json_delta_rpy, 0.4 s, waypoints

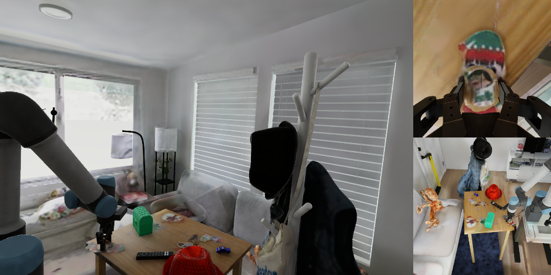R 312 200 21, 0 0 -100, -69 -72 0, 48. Camera -48 -754 608, 71 70 -10, 71 -70 5

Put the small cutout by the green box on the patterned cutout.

{"arm": {"position": {"x": -0.3, "y": 0.0, "z": -0.1}, "grip": 0.70}}
